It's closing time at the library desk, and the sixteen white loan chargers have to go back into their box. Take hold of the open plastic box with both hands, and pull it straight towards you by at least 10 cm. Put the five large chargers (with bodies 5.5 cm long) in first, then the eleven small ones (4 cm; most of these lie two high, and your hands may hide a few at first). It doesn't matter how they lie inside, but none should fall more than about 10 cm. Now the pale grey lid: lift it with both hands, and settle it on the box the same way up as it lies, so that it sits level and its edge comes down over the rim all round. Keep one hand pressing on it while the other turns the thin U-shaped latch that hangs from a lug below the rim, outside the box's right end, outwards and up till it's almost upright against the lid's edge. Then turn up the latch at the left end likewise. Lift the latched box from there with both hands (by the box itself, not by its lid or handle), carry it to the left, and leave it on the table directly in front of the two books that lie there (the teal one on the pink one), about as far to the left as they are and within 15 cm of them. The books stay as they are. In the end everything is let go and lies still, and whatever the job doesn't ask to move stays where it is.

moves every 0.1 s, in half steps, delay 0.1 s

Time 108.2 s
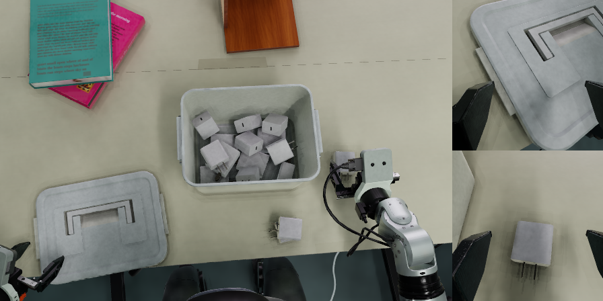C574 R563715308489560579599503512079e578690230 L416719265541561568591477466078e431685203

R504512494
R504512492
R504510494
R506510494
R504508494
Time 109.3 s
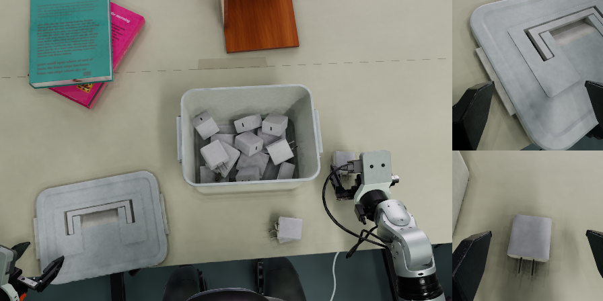C574 R564717307490561578599502511076e577690229 L416719265541561568591477466078e431685203

R487554519496512502483
R493566516496506500490
R499546510498502498466
R496520506500500500470
R496502502502498500483
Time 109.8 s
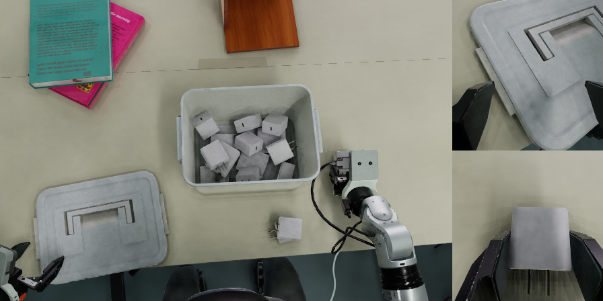C574 R562727310495563577600502504043e574695232 L416719265541561568591477466078e431685203

R494500500500498500487
R496476502500498500487
R496452504500496502487
R493418512504490504490
R489398519506486504490
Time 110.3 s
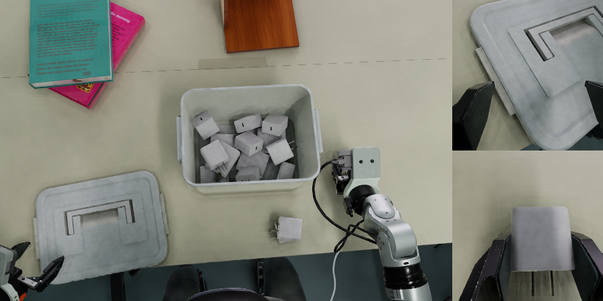C574 R562723311495564577600501506041e575693233 L416719265541561568591477466078e431685203

R481384523508478506490
R473376525508474508490
R457380522505468512490
R445388519503468516490
R431412513501468516490
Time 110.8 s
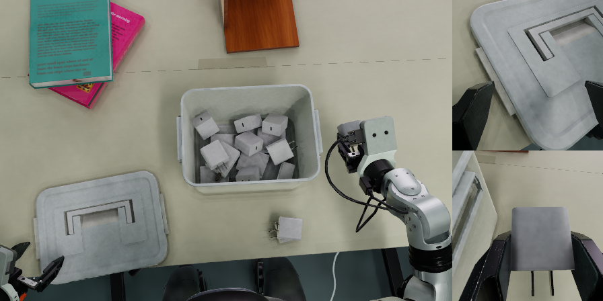C574 R557697317478558579597504524041e580683244 L416719265541561568591477466078e431685203

R424436506497472516490
R426468500493476512490
R430484496494480508490
R432498495492482506490
R430504494492484504490
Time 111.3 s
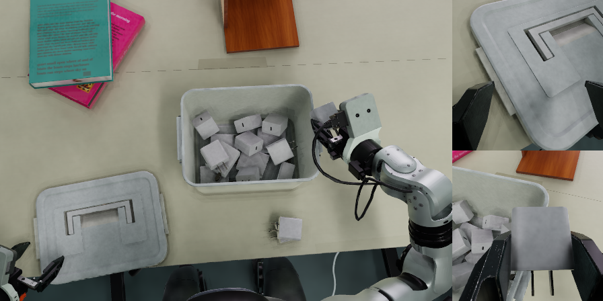C574 R542685319459556572590512542041e578677255 L416719265541561568591477466078e431685203

R432510495492486504490
R434516495492486502490
R436522495490486499490e481500525
R436524495492486498490e479500525
R438528495492488498490
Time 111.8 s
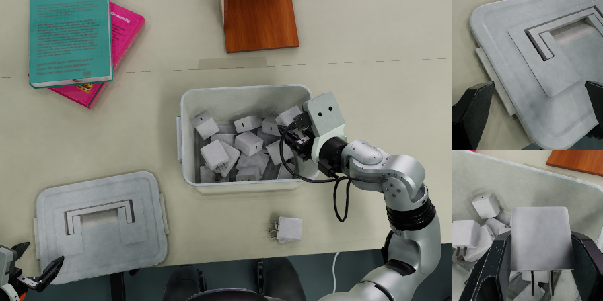C574 R528689318452560564585515550041e573678262 L416719265541561568591477466078e431685203

R438528497492490498490
R440530497492490498490
R442532497492490498490
R464518502498494498490
R470516504500496496490
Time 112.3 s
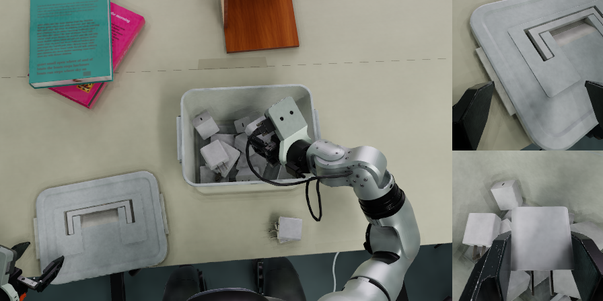C574 R516697316448565555581517556041e568681266 L416719265541561568591477466078e431685203

R468514504
R462514502500496498490
R478504505
R480500505
R480500505
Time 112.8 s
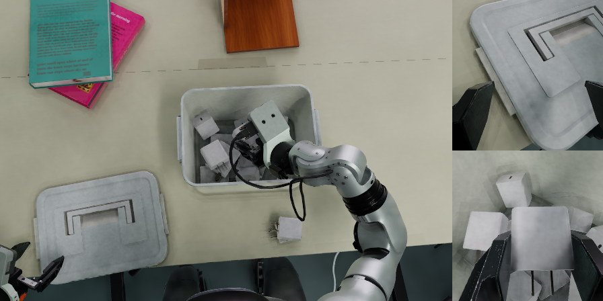C574 R510702316449568552580516558041e564683268 L416719265541561568591477466078e431685203

R476500505502498502490
R482498505
R482498505
R480496505
R480498505
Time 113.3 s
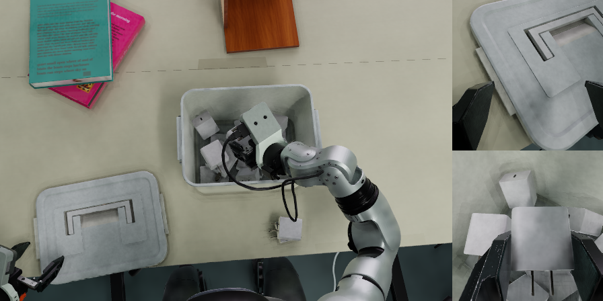C574 R507705316449569552580515558041e562684269 L416719265541561568591477466078e431685203

R484494505
R488490503
R492490504
R492488504
R492488504
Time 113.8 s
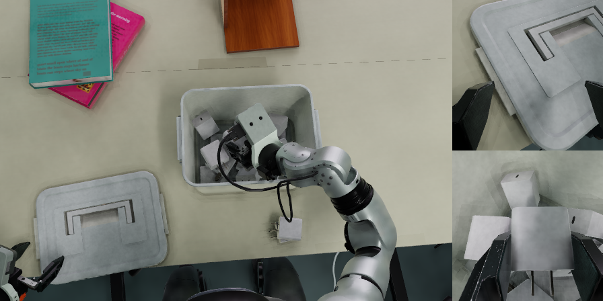C574 R505706316450569552580515558041e560685269 L416719265541561568591477466078e431685203

R492488502
R494490502
R496492502
R496494502
R498496500
hold
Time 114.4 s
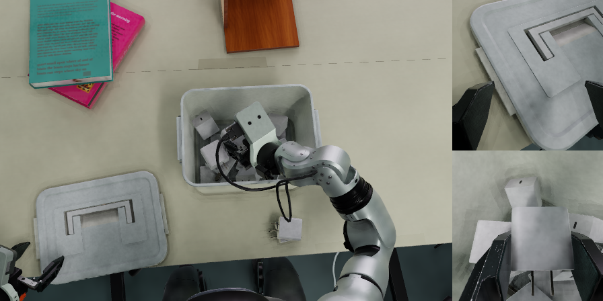C574 R504705317449568553580515558041e560685269 L416719265541561568591477466078e431685203

hold
hold
R500500500498498500516
R500502500498498500516
R518486491502494500512
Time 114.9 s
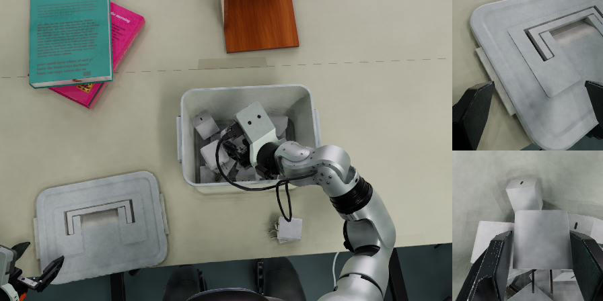C574 R504704317448567552579516559049e561685269 L416719265541561568591477466078e431685203

R537474482506490500500
R544450458512478505500
R543438440514468509500
R534434424515462511500
R530436421517462511500
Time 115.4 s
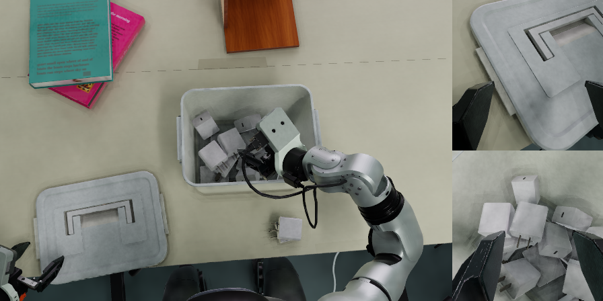C574 R513695310439562550571514569056e570680264 L416719265541561568591477466078e431685203

R522448427515468511500
R519456437516474509500
R517466439514476509500
R519474439512478507500
R521484439510478505500
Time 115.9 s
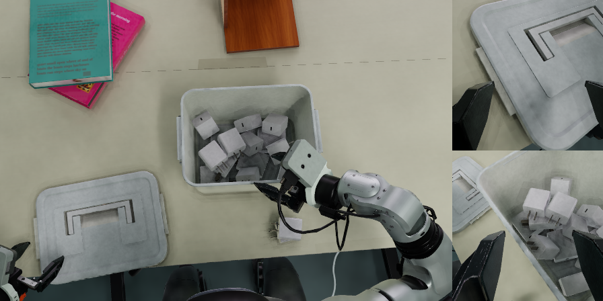C574 R517686295425553539552512584056e579677253 L416719265541561568591477466078e431685203

R523494439508480500500
R527510443506482494505
R529522447505482490505
R530538455503482486500
R532546464501482484500
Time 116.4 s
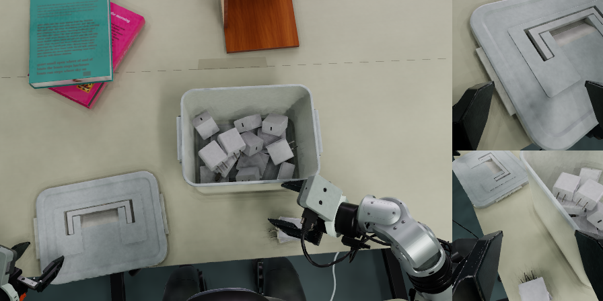C574 R521686282420552529539510591060e583678242 L416719265541561568591477466078e431685203

R533556474499484480500
R535560480499484478500
R533562486499484480500
R528558491497488482500
R524550495497492486500e505484488
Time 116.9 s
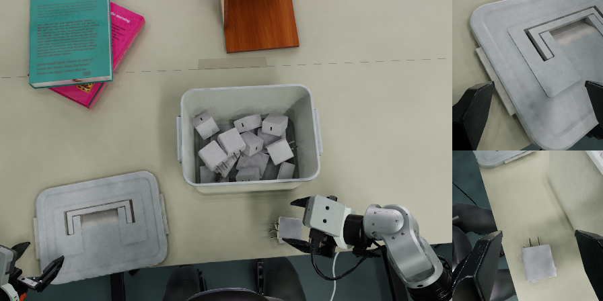C574 R528698276424562518526504596061e584678233 L416719265541561568591477466078e431685203

R516534495497496490500e504484492
R512530495496496494500
R510528499496498494500
R512532497494498494500
R510530495494500494500
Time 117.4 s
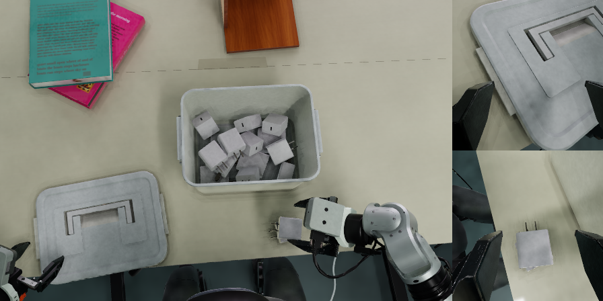C574 R530704276427566516523502597061e584677232 L416719265541561568591477466078e431685203

R510528495494500496500
R508526494494500496500
R510526495494500496500
R508522494
R506516494
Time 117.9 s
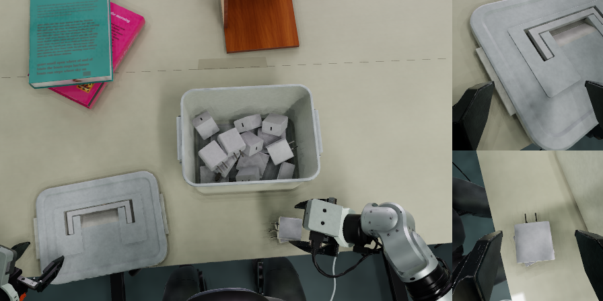C574 R531707276428568515521502598061e584677232 L416719265541561568591477466078e431685203

R504512494
R504510494
R506510494
R506508496
R504506496
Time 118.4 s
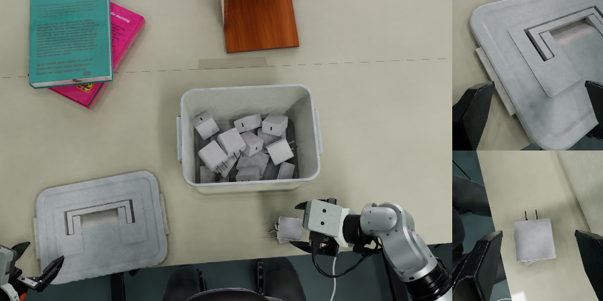C574 R532708275428568514521503598061e584677231 L416719265541561568591477466078e431685203

R502504496
R502504496
hold
hold
hold
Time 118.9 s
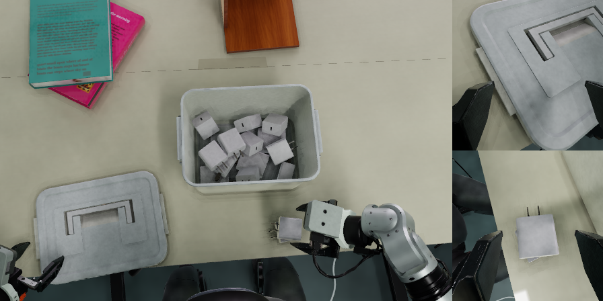C574 R532709275429569513522504598061e584677231 L416719265541561568591477466078e431685203

hold
R494522500500492500500
R488542501500486500500
R484556501502488500494
R486562497500494500494
R492542498500498500469
R496520500500498498472
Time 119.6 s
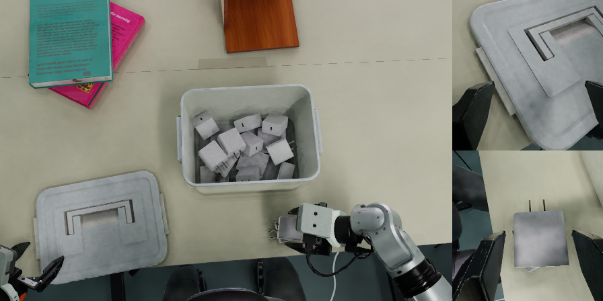C574 R530718275428569509516504599050e583681233 L416719265541561568591477466078e431685203

R498502502500498498484
R498500500500500500487
R498478500500498502487
R496456500502496502487
R484424501503490510490
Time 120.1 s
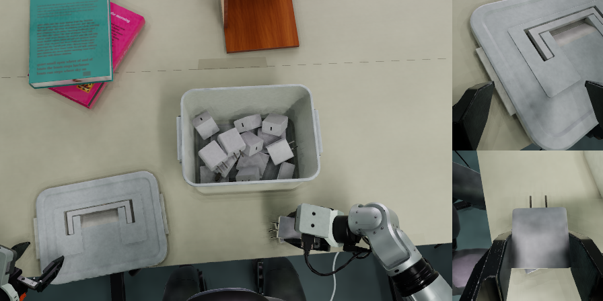C574 R530719275428569509516504599041e582682233 L416719265541561568591477466078e431685203

R474406503505486516490
R463390510507484526490
R459382514504482530490
R458384530506486532490
R462392546504492530490
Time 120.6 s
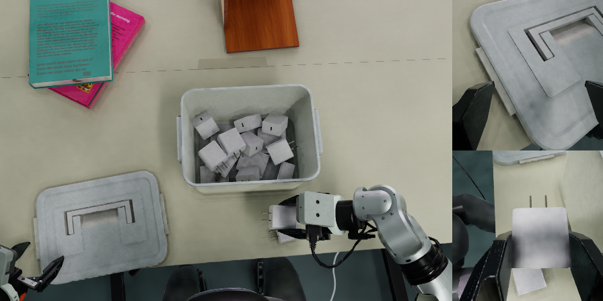C574 R524699277419558505506500600041e583678240 L416719265541561568591477466078e431685203

R471424555501500520490
R481452557497506512490
R491482562496512500490
R495492564498514494490
R501512566499516486490
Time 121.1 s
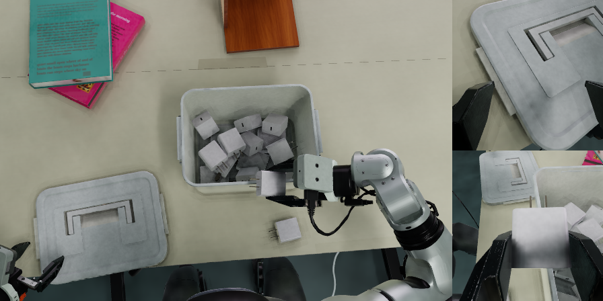C574 R517683290412547507505496600041e579676254 L416719265541561568591477466078e431685203

R503520564497516482490
R503530562497514478490
R503534558495514476490
R503544552493512474490
R504546548493512474490
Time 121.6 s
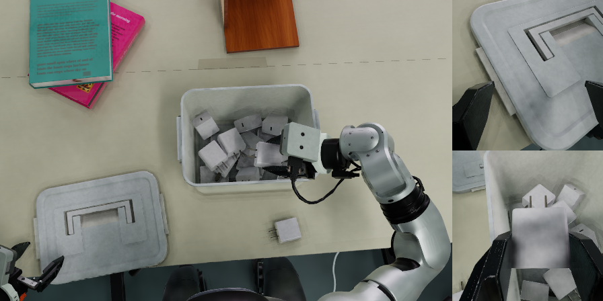C574 R517689304421560514515497599041e574673263 L416719265541561568591477466078e431685203

R500546542495508478490
R498540534497506482490
R497528528499504486490
R499510520502502492490
R497506516504502496490
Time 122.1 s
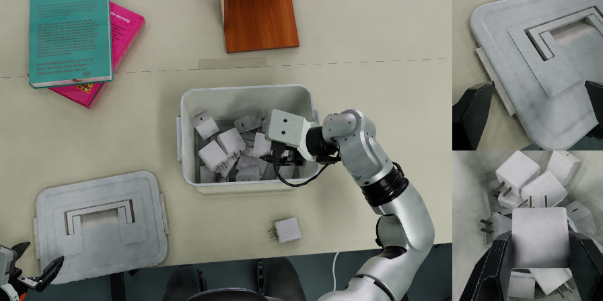C574 R518699310432572514520500598041e569673268 L416719265541561568591477466078e431685203

R493504514504500498490
R491506514
R493504514504500498490
R491502514
R491502512504500498490
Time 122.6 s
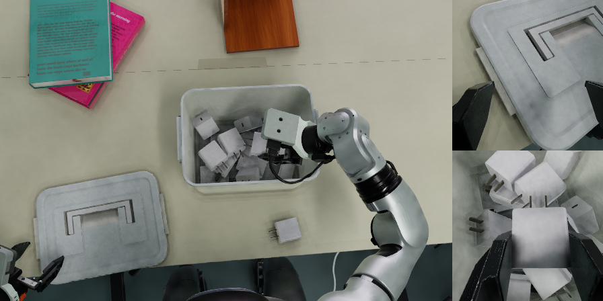C574 R517703312434573514520500598041e568674269 L416719265541561568591477466078e431685203

R491500512
R494496510
R495488510
R496486508
R496486508
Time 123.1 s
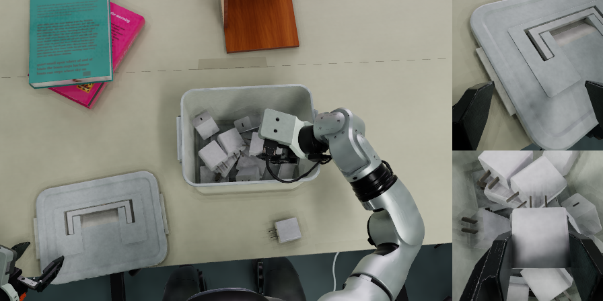C574 R517705313435574514521500598041e567675270 L416719265541561568591477466078e431685203

R494486506
R494486506
R496488506
R496490504
R498494502
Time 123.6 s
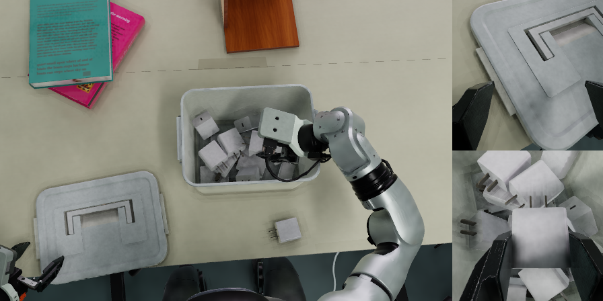C574 R516704313434574515520498598041e567675270 L416719265541561568591477466078e431685203

hold
hold
hold
hold
R500500500500500498516
R500500500500500498516
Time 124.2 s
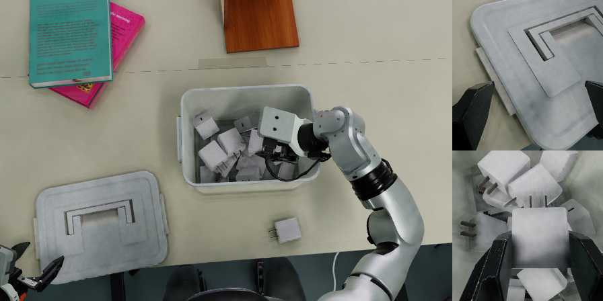C574 R516704313434574515520498598041e566675270 L416719265541561568591477466078e431685203

R502478492500500502512
R505458484
R502428466501498516500
R496414454503496526500
R495424438502492532500
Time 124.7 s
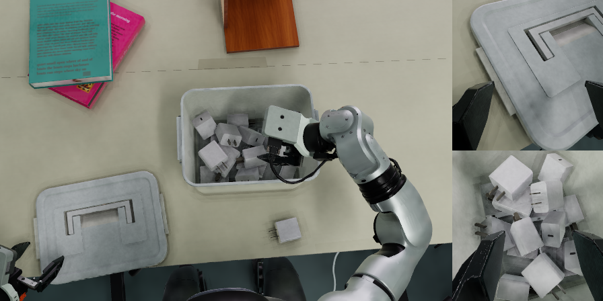C574 R517695311431571517520497598056e569672269 L416719265541561568591477466078e431685203

R492440429504488530500
R496460426505484526500
R500470428507482520500
R504484430507480516500
R505492432507480512500
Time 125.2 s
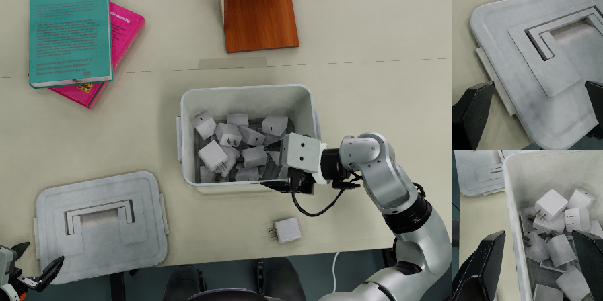C574 R516685296418556511512497599056e576674260 L416719265541561568591477466078e431685203

R509502432508480506500
R513508435508480502500
R517518437506480500506
R521526441504480496506
R525534449504480492505
